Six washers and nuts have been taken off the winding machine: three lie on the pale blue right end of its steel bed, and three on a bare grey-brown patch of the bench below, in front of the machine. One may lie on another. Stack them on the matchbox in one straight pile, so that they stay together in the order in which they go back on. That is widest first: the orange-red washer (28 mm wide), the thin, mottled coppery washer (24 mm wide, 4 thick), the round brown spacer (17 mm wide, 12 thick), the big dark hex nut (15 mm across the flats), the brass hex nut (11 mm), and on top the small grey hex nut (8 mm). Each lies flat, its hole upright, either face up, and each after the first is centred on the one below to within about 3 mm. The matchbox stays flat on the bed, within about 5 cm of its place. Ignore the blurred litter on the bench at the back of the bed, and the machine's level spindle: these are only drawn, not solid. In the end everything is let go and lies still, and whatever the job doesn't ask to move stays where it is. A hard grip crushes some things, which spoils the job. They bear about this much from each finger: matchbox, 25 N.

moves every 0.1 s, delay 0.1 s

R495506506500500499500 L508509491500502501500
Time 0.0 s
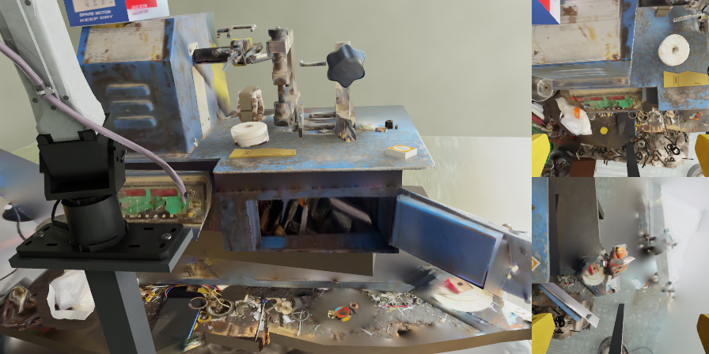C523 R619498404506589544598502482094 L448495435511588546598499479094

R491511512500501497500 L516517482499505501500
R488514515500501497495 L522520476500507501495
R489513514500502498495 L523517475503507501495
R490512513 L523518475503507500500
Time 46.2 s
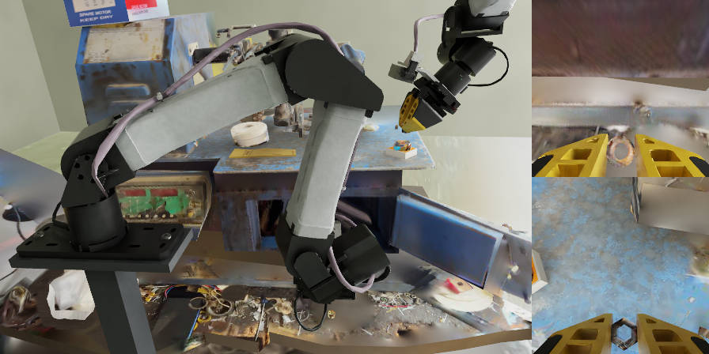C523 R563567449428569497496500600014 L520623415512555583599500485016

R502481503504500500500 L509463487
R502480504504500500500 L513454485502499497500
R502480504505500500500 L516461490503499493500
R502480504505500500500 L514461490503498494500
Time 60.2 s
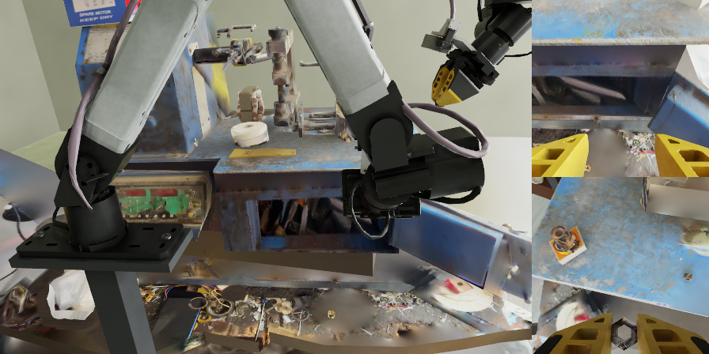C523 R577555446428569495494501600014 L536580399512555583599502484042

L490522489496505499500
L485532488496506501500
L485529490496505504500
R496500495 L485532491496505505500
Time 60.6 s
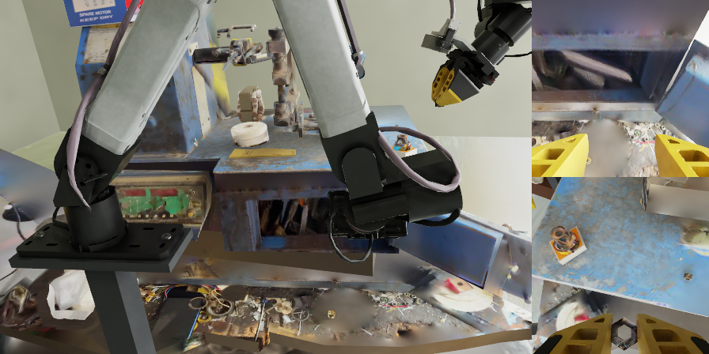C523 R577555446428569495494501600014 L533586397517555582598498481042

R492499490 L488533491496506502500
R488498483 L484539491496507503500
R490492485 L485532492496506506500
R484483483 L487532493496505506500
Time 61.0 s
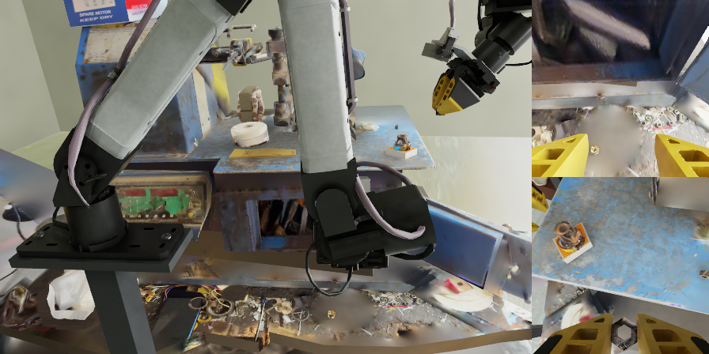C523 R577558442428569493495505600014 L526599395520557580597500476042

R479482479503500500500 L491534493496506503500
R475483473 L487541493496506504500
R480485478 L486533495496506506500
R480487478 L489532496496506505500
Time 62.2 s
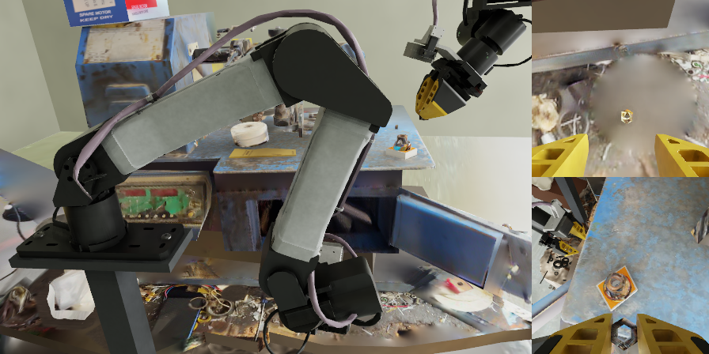C523 R564556429428570494495503600014 L516624395524561575594503467042

R490495493 L509511503497502500500
R491495493 L509511502497501500500
R491495492 L508511503
R491494493 L509509502
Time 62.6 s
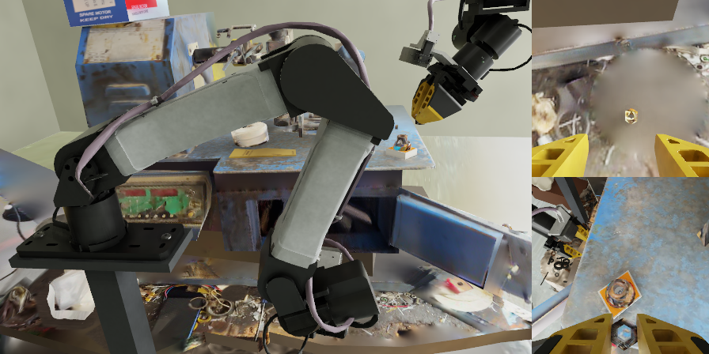C523 R562557428428570494495503600014 L516627396524562575594504466042

R492493494 L509506502
R494492495 L510503501
R495492495 L510502500498501499500
R496492495 L510502500498501498500
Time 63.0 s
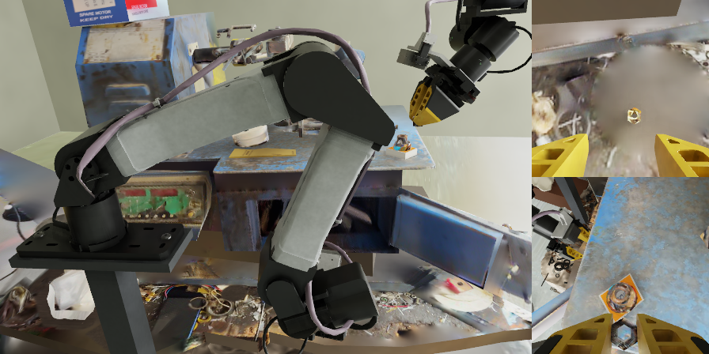C523 R561558428428570494496504600014 L515628396524562575594505466042

R495492495 L510502500498501498500
R496492496 L507502500
R498496498 L504502500
L502501499
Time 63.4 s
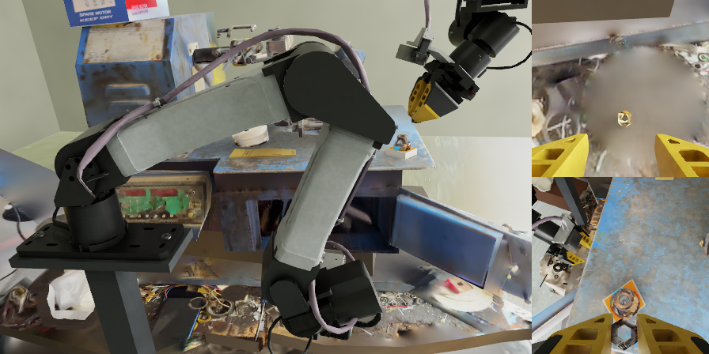C523 R560556427428569495495502600014 L517629396525562574594503465042

hold
hold
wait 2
R494503500
R490506500
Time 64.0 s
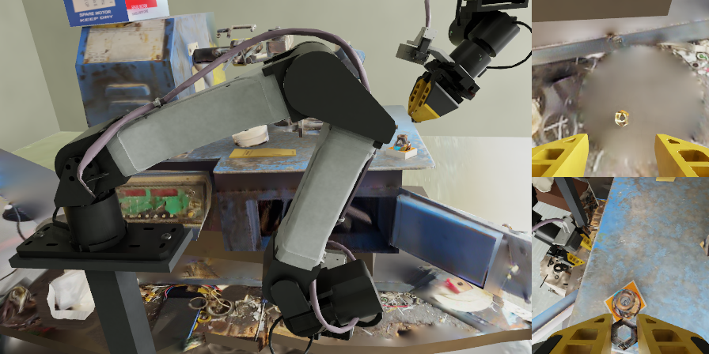C523 R560556427428569496495502600014 L518629396526563573594502465042

R490506498
R491506498
R493506499
R493507499
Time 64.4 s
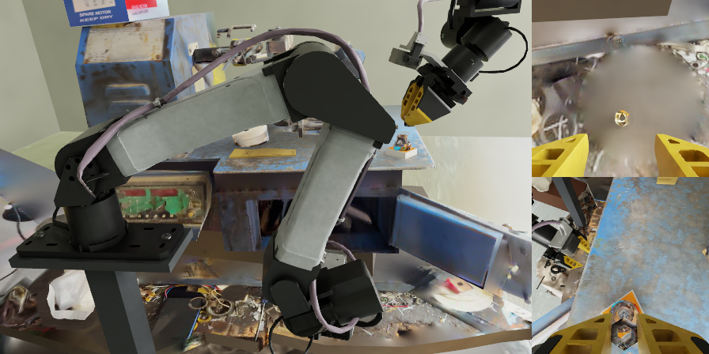C523 R557557427428569496495501600014 L518629396526563573594502465042

R494507499
R495508499
R496510499
R497511498
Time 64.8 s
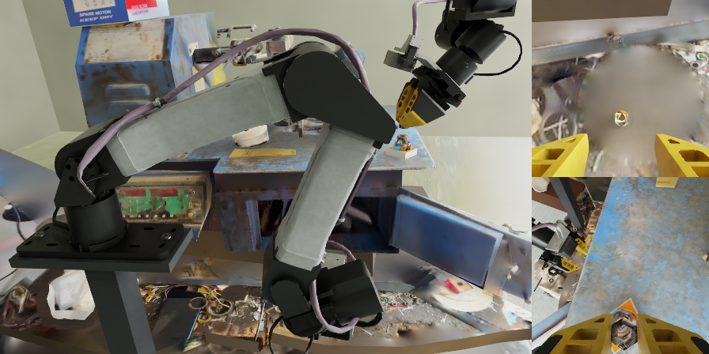C523 R555558427428569497495500600014 L518629396526563573594502465042

R498510498
R499508498
R500508498
R500508498
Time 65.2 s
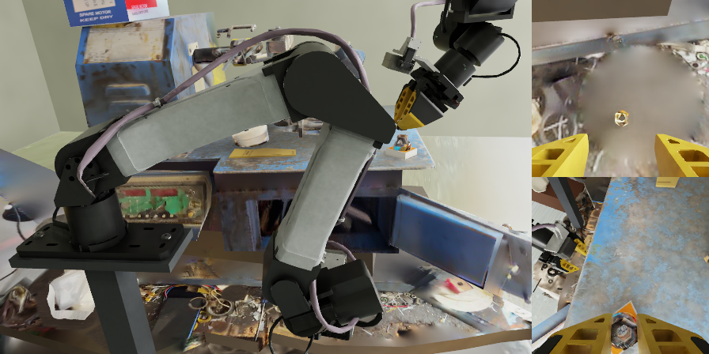C523 R554559427428569497495500600014 L518629396526563573594502465042

R500508499
R500508499
R500507499
R500506499
R500503500
hold
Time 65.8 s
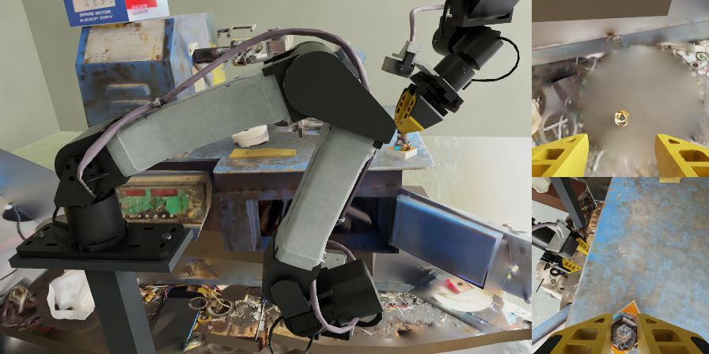C523 R554560427428569495495502600014 L518629396526563573594502465042

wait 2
R501502500
R501505500
R501505500
R501504499
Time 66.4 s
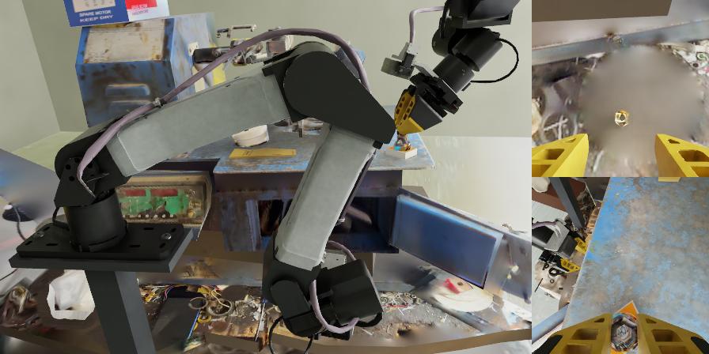C523 R554561427428569496495501600014 L518629396526563573594502465042

R501502499
hold
hold
R501501499500500500528
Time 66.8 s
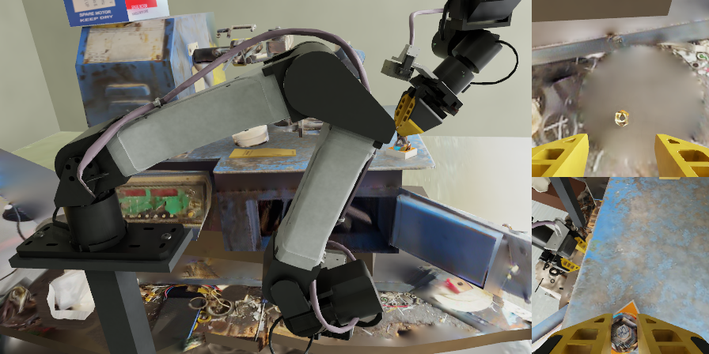C523 R554562427428569495495502600014 L518629396526563573594502465042

R501501499500500500528
R501501499500500500514
hold
hold
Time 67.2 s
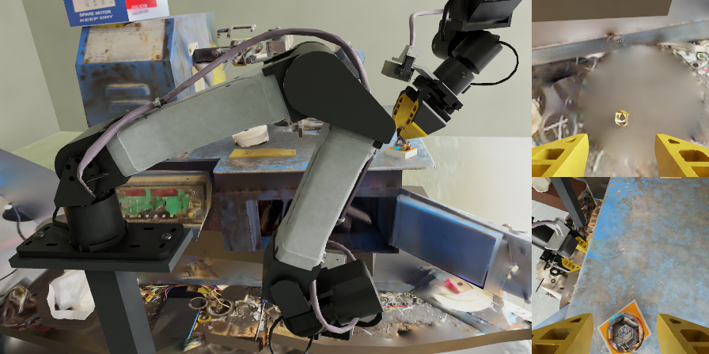C523 R554562427428569495495502600040 L518629396526563573594502465042

hold
R500485502503500500514
R500470503506500501514
R500460503506500501508
R500450505507500501500
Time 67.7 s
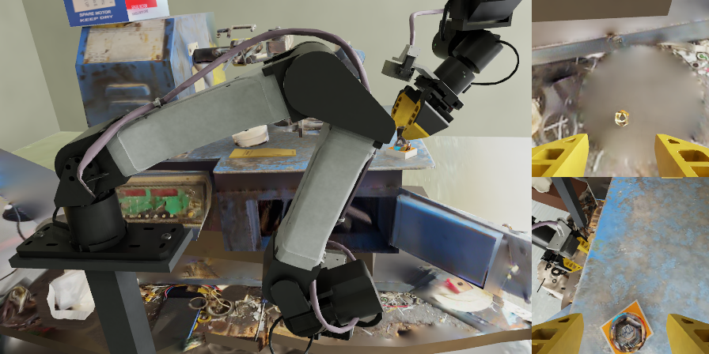C523 R554560425428569494495503600054 L518629396526563573594502465042

R508456521508504503500
R516465536508508505500
R516474533506508505500
R520487534503510506495
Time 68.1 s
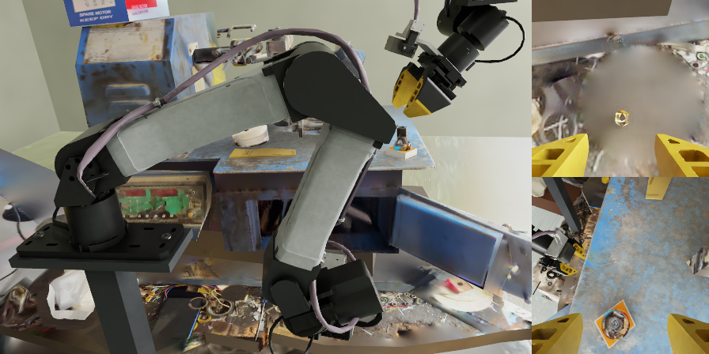C523 R558550432427568502500497600055 L518629396526563573594502465042

R520501534500511507495
R521506535499511507492
R522505538499512508492
R522502540501512508492
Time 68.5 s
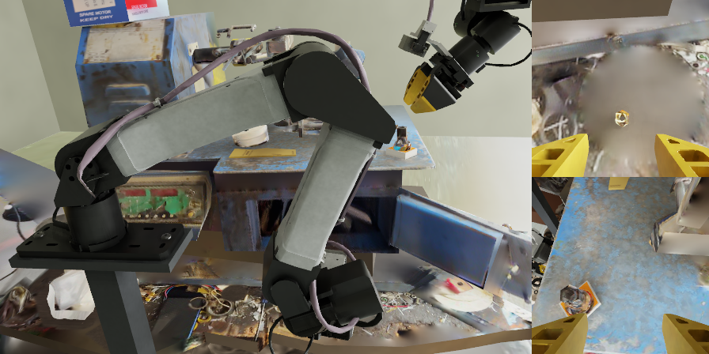C523 R564555441424564509511499599044 L518629396526563574594502465042

R521501539501512508494
R519503536500512508500
R516503534500511508500
R514502530500509507500
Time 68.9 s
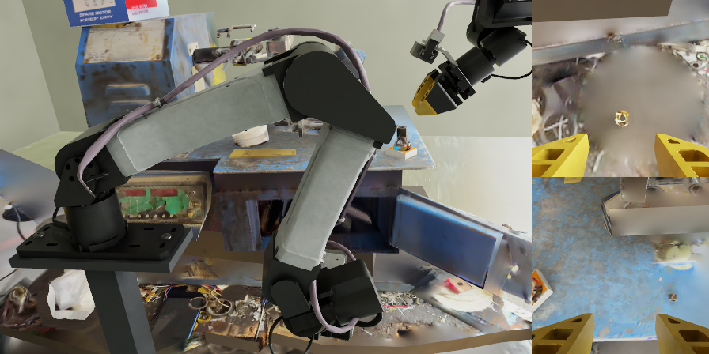C523 R569559450422560518521499598039 L518629396526563574594502465042

R512500526500508506500
R509496521501506505500
R504496517500505504500
R501498515500504503500
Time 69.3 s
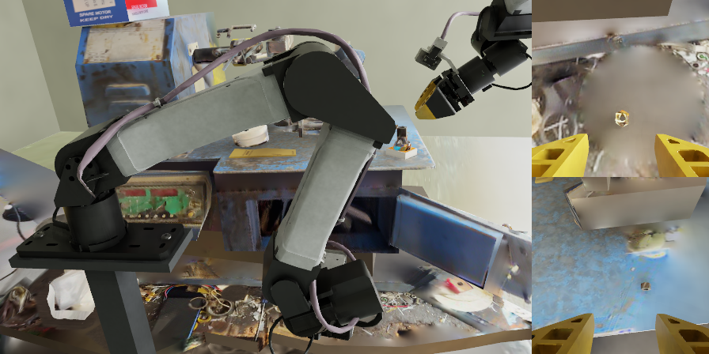C523 R572562456421557523528501596039 L518629396526563574594502465042

R499499514501503503500
R498499513501502503500
R498499512500502503500
R498499512
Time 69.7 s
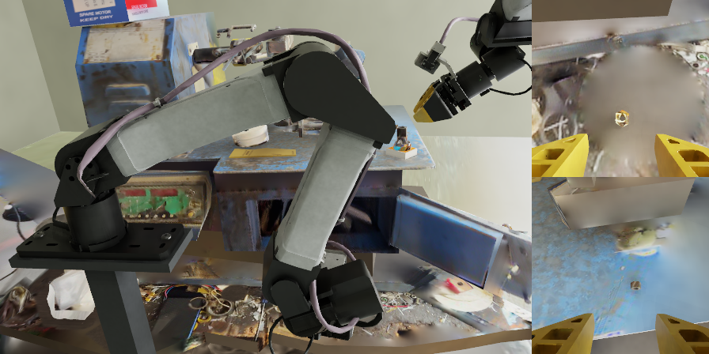C523 R572565458421556525531502595039 L518629396526563574594502465042

R498498512
R498495511
R498493510
R498492509
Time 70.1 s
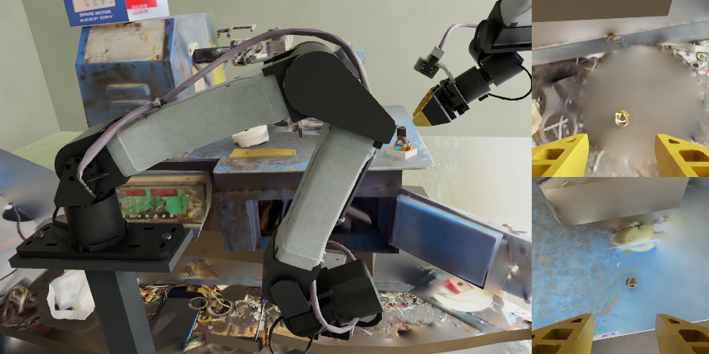C523 R572567459421556525532504595039 L518629396526563574594502465042

R498492509503500501500
R498492508
R498492508
R497493506
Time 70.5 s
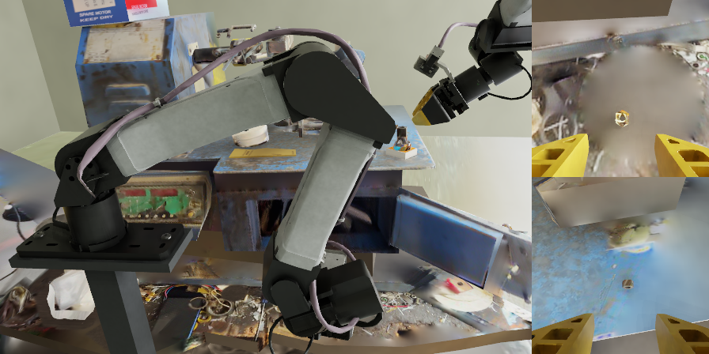C523 R572566460421555526533503594039 L518629396526563574594502465042

R498495504
R498498501
hold
hold
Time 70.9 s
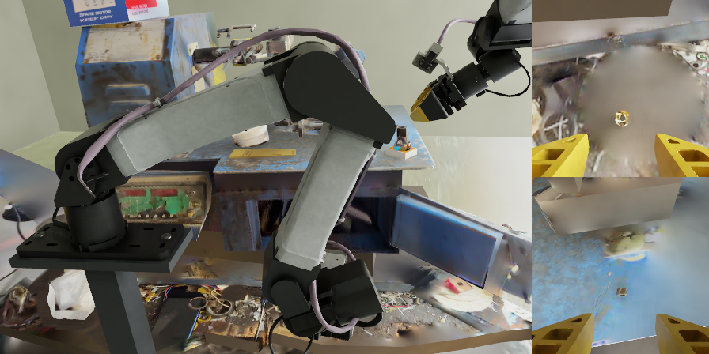C523 R572565462420554526533502595039 L518629396526563574594502465042

hold
R493504502
R487508504
R483512503499501500500
R483515501497502500500
R488516498495502500500
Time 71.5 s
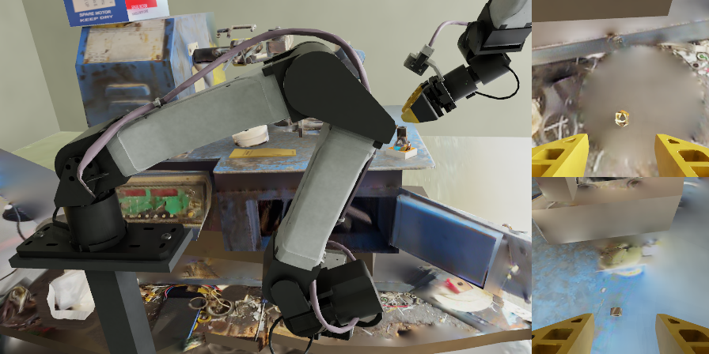C523 R567565465420552528532498595039 L518629396526563574594502465042

R492520494494503499500
R497521494494503498500
R499519493494502498500
R501517493495502498500
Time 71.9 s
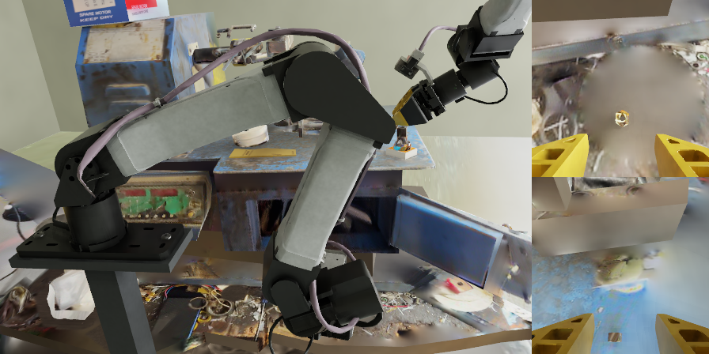C523 R563567465419551528532499595039 L518629396526563574594502465042

R502515494496502497500
R502512494497502497500
R503512493497501497500
R503512493496501497495
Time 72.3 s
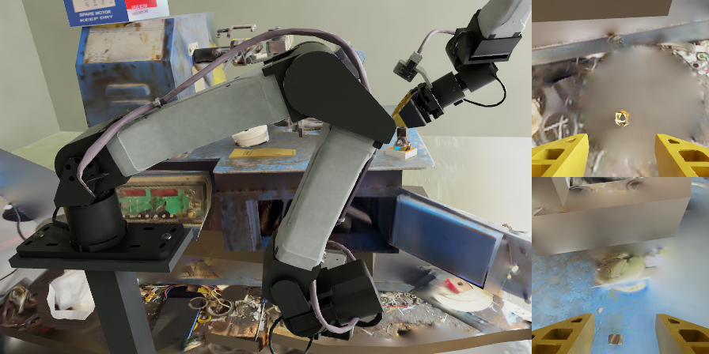C523 R563568466419551528533500595039 L518629396526563574594502465042

R503512493496501497495
R503510493497501498492
R502508495498501498492
R502504497499500499492
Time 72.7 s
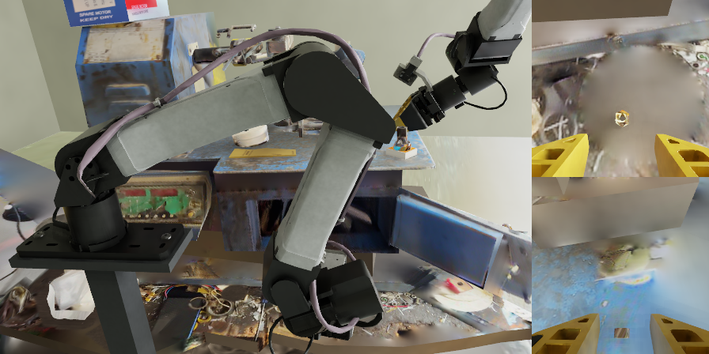C523 R563570464420553527533502594030 L518629396526563574594502465042

R501501500500500499495
hold
hold
hold
